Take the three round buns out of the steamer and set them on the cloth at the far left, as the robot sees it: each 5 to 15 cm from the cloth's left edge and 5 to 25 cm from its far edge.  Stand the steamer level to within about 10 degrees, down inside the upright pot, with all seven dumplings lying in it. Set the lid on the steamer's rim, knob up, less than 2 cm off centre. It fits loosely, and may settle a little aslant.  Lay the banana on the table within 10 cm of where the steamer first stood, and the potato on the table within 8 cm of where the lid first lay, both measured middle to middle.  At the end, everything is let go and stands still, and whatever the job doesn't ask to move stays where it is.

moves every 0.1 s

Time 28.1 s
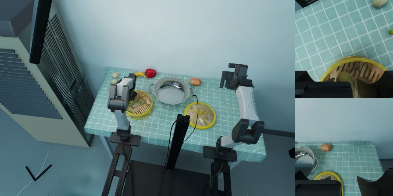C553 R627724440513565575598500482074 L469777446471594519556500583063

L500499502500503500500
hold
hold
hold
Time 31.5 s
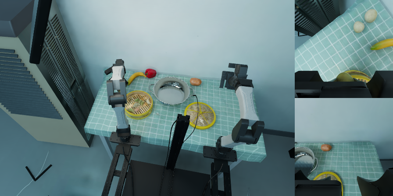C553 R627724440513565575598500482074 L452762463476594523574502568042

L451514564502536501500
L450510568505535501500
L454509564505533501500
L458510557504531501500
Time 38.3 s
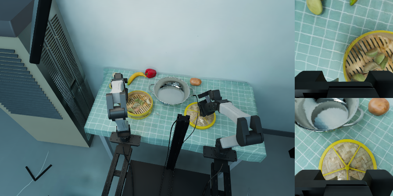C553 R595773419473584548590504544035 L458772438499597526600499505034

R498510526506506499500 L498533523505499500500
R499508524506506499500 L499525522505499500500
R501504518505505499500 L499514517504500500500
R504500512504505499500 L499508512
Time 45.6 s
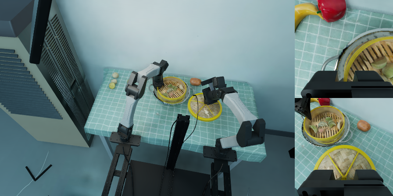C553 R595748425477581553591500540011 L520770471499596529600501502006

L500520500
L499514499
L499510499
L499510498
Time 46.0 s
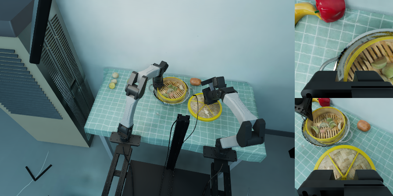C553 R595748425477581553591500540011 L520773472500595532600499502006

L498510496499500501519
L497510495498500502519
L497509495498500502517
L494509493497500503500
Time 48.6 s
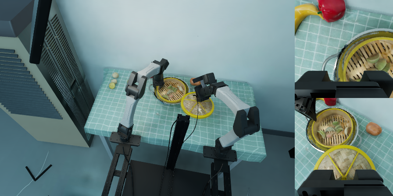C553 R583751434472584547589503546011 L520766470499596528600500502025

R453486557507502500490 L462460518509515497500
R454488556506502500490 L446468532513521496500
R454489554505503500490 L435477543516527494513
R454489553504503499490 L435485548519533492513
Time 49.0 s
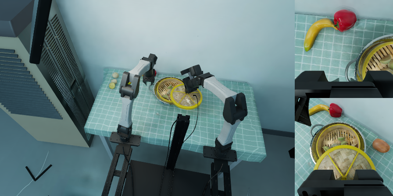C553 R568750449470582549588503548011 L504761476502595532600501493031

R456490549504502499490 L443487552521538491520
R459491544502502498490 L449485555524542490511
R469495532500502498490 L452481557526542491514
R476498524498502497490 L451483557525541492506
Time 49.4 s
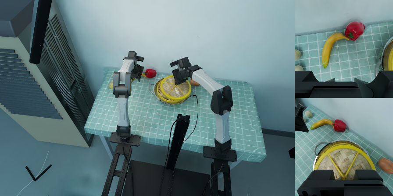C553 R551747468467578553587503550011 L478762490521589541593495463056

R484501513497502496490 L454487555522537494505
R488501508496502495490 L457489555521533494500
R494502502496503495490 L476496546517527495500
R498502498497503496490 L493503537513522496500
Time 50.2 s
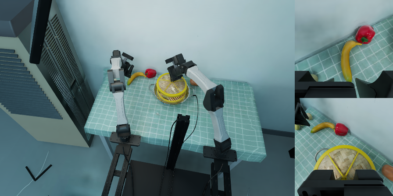C553 R545747474468579552586503550011 L462769508540581544578496437059

R502502495498502497490 L510486514508506499500
R502502495498502497490 L508485514509505499500
R502502495499502497490 L507486513508505499500
R502502495499502497490 L507487512508505499500
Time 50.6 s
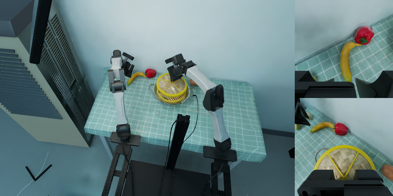C553 R545747473468580551587502550011 L463769508540580544577496436059

R502501496499502497490 L506488512508505499500
R502501496 L505489510507504499500
R502500498 L503492507505502500500
L501494504
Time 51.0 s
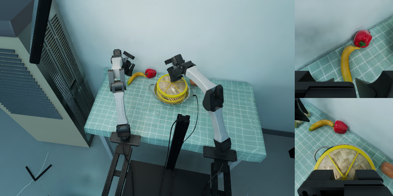C553 R545748472471581551587501549011 L464767511543577547574499433059

R500498502 L499495501
R499498502 L499496500
R499498502 L499496499
L499496499
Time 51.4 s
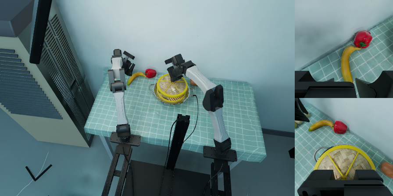C553 R545748472471581551588500548011 L464767511543577547574500433059

L499497499
L499497499
L499497499
L499497499
L499497499
L499497499
L499497499
L499497499
R499502500502500500490 L499497499
R498505500503500499490
R497510500504500499490
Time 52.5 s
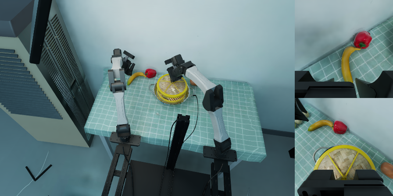C553 R545749473472581551588500548011 L464766511543577548574500433059

R497511499505500498490 L499502499
R498507499506500499490 L499502499
R498499501507500501490 L499502499
R500495502507500502490 L499502499
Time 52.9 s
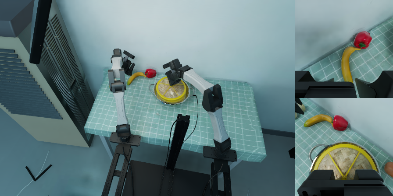C553 R544756472474582551587497548011 L464766511543577548574501433059

R502496502505500502490 L499502499
R502496502505500502490 L499502499
R502496501504500501490 L500502499
R502496500503500501490 L500502499
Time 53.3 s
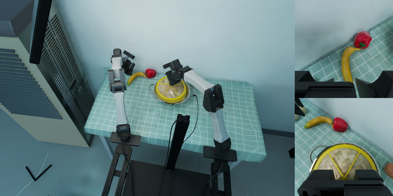C553 R544756472473580553588497548011 L464766511543577548574501433059

R503496500 L500502499
R503496500502500500524 L499502499
R502496500502500501524 L499502499
R502496500502500500522 L499502499
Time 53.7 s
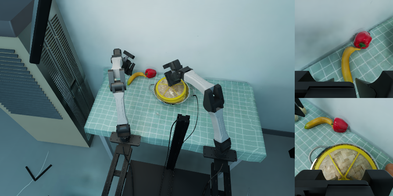C553 R544757473473579554588497548035 L464766511543577548574501433059

R503495498 L500502499
R503493498 L500502499
R503494498 L500502499
R502494498 L500502499
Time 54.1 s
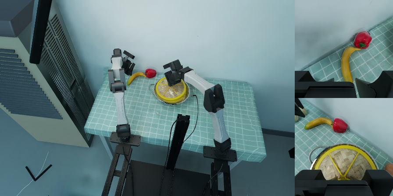C553 R544756473473579555588497548034 L464766511543577548574501433059

R502496498
R502499498 L499502499
R502502498
R502503498 L500502499
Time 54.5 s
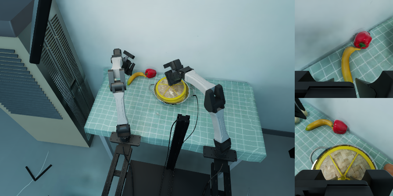C553 R544755473472578556588497548034 L464766511543577548574501433059

R501503498
R501503498
R501503498
R501503498
R501503499
R501502499
R501502499
hold
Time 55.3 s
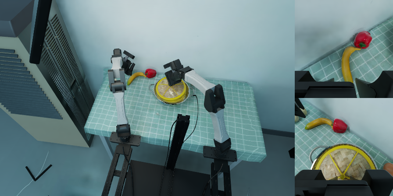C553 R544755472473579555588497548034 L464766511543577548574501433059

hold
hold
R502490496
R504480492
R515469493501497501500
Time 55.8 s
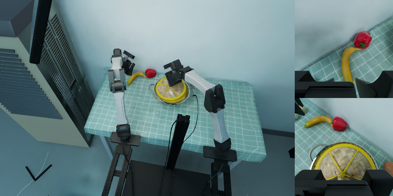C553 R545755470474581553587496548034 L464766511543577548574501433059

R524458497504494502500
R542454508507487504500
R559458518508481505500
R572481523508474505516
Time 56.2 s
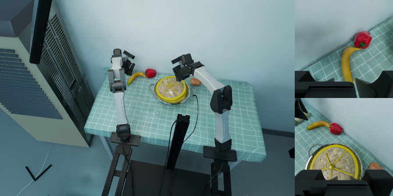C553 R561742474468576557583494555039 L464766511543577548574501433059

R574503523508469504516
R566521520508464504523
R557524523510461505514
R553524528512461507516
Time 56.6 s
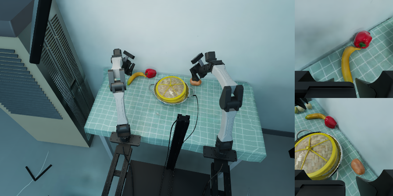C553 R590745481455573551568491573069 L464766511543577548574501433059

R553532530511462507506
R549536526508467506505
R545534520506471506500
R522532515505477506500
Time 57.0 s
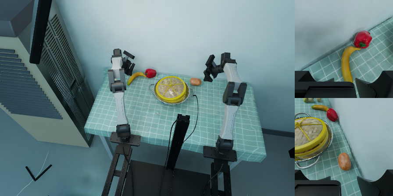C553 R612755491441568544548486587075 L464766511543577548574500433059

R503532513504481506500
R487531508501487506500
R477528509500491506500
R479520508500494505500
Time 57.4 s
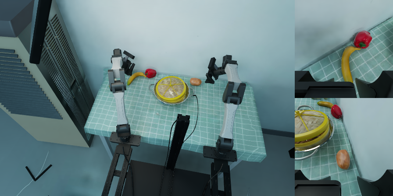C553 R613762492436567538539486591075 L464766511543577548574500433059

R482513508501495505500
R487511508501496505500
R491512507501497504500
R492511508501498504500
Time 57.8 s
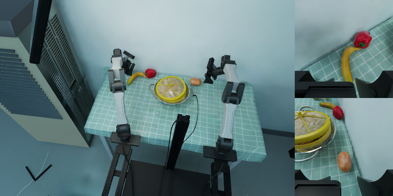C553 R611763492435567537538486592075 L464766511543577548574500433059

R493511507501498504500
R493509507501498504500
R495505506502499502500
R497499506
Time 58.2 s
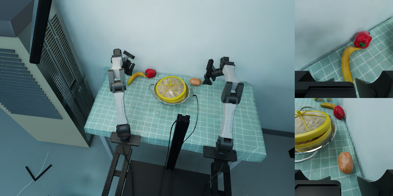C553 R610767493433565535537488592075 L464766511543577548574500433059

R498494505503500500500
R499495502
R500496500
R501497499
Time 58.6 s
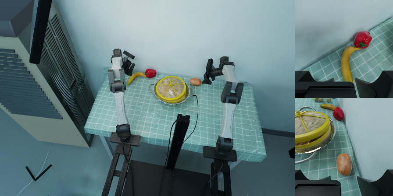C553 R609766494432564536536486592075 L464766511543577548574500433059

R501497499
R501497498
R501497498
R501497498
R501498498
R501498498
R501498498
R501498498
R501498499
R501497499
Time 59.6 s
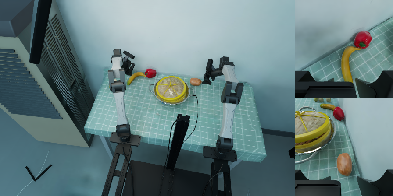C553 R609767494432564536537487592075 L464766511543577548574500433059

R501496500
R501496500
R495504503 L506510505
R490511506 L512520510
R482522511501502500500 L519531517
R476530515 L524541524
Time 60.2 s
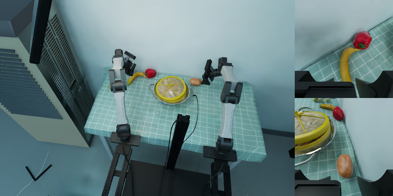C553 R606770495432563536537488592075 L467769512543577547574500433059

R477531516 L522545526
R482526519502502498500 L518540527
R488528520502502498500 L512527528504499500500
R492535516499503498500 L509516532506499500500
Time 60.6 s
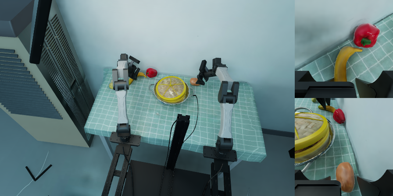C553 R599771498431562538537485592075 L473782514543580542574496433059

R493542513497503498500 L507506529507499500500
R492548512496502498500 L505500525507499500500
R494543508496501498500 L504497519507499500500
R498536506496501498500 L502497518506500500500
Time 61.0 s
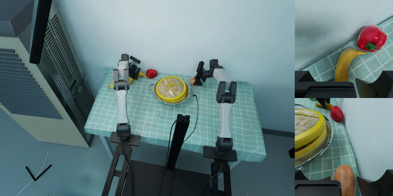C553 R595777501432562539538485591075 L474785517543579543574496433059

R501528505497501498500 L502497518506500500500
R503524506 L502498516506500500500
R503524506 L502498514505500500500
R503524506 L502500509503500500500
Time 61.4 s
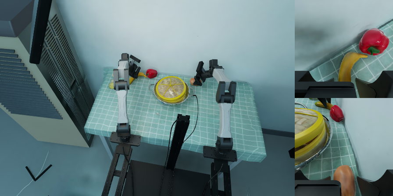C553 R595777501432562539538484591075 L474784520543577547574499433059

R502524503497501499500 L502501505501500500492
R501520499497501499500 L501502502500500500492
R500511499498501500492 L500501500500500500483
R500502500500500500492 L499500499500500500483
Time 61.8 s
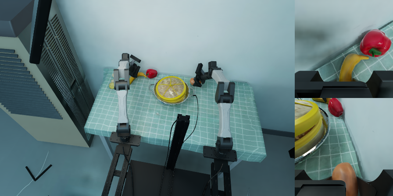C553 R596783502433564538539486591066 L475784521543577548574500433038

R499499500501500500483 L499500499500500500483
R499500499500500500483 L499500499500500500483
R499500499500500500483 L500500499500500500492
R499501497499500500483 L500500499500500500483
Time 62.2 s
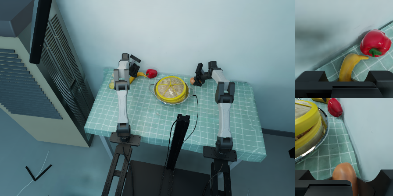C553 R596783503434564539539485591058 L475784522543577548574500433030

R499501497499499501492 L499500499500500500492
R499501497499499500492 L500500498499500500492
R499500497499499500492 L500500498499500500492
R499500497
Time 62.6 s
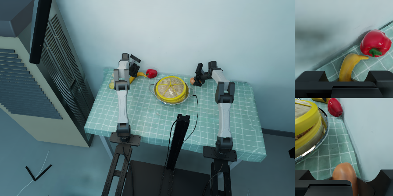C553 R596783503434564539539485591058 L475784522543577548574500433030

R499500498
R499500497
R499500497
R499500498
R499500498
R499500498
R499500498
R499489494 L495494494
R500478490 L491487490
R501465486 L488480485
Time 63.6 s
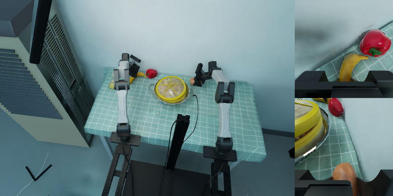C553 R596783501433565537539488591058 L475784521543577547574500433030

R501452481 L488472481
R509444478503500500490 L486461474
R517439477506500500490 L485451473
R536451466507501500490 L482449468503502500490
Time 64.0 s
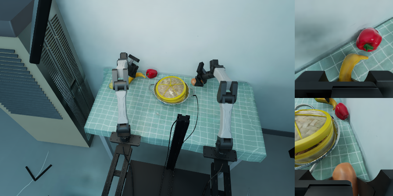C553 R596774492433567533537492592058 L472778515542578546575498434030

R553466457507501500490 L479452463503502500490
R555481445506501501490 L468468449502503500490
R547486443508501501490 L459482439501503499490
R521486443509499500490 L464492432501503498490
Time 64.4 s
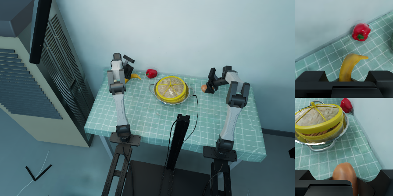C553 R613773470434568532542498591058 L461770499540579546577498436030

R502481450512497500490 L474494433503504498490
R489477459516496499490 L497492439505505499490
R488478462517498499490 L513488447508506499490
R484481464516499499490 L524486455510506499490
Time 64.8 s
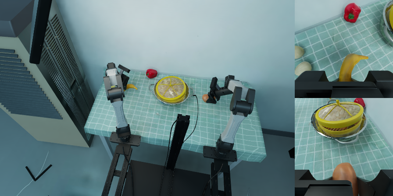C553 R609772448433568530539498592058 L458772475540582542577494437030

R479484465514500500490 L528487459511505499490
R473485471514500500490 L536489462510505499490
R469487473512500500490 L541491462509504499490
R471490479511501500490 L543492466508502498490
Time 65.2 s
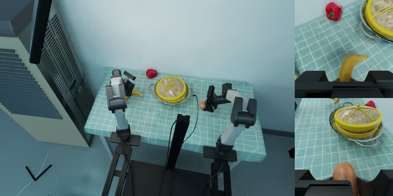C553 R599771432432567530536494593058 L470770459543580542573496432029

R476495484510503500490 L543494470507500499490
R487507496509504500490 L535500478506497499490
R496518506509505499490 L529506483505496499490
R503521514509505499490 L515517492504495500490
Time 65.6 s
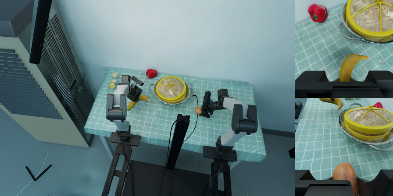C553 R593775424431565531535494593058 L482772449545579542572497430029

R505520517509505498490 L506523500504495500490
R505517518508504498490 L500523506505496500490
R505515517508504498490 L500522509506497500490
R505509516507503499490 L501520509506499500490
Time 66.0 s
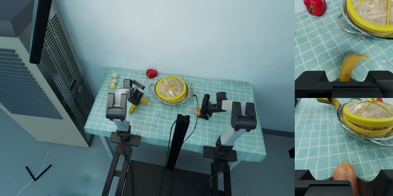C553 R593782425431565532537492593058 L483780448543579544574497433029

R505504514507503499490 L501517507505499499490
R504499513507503499490 L501510507505500499490
R504498511506503499490 L501504506505500499490
R504498509505503499517 L501501505504500499490
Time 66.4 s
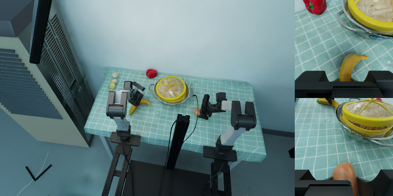C553 R593783427432565534537491592059 L483783449543578545574498433029

R504498509505503499517 L501501503503500499490
R504498508504502499513 L501502501502500499527
R504498507504502499500 L501502501502500500527
R503497506503501499500 L501502500502500500520
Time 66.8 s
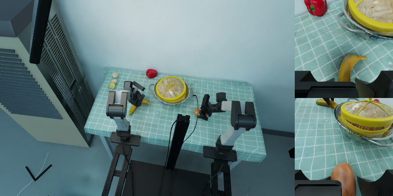C553 R593783428432564536538488592074 L483783450543577547574499433056

R502498503 L501502499
R501498501
hold
hold
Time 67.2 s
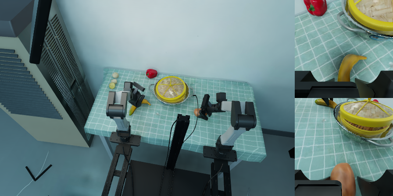C553 R594783428433564537538487592074 L483783450543577547574500433056

hold
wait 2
R499491499 L499492500
R499484498 L499485500
R499473496 L499473500
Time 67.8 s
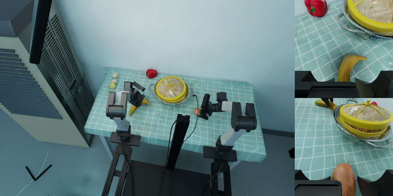C553 R594780428433564538538485591074 L483782449543577548574500433056

R498465494 L499462499
R499458492 L499453498
R499455488497501501500 L498450495
R500458481495501501500 L496453485496500500500
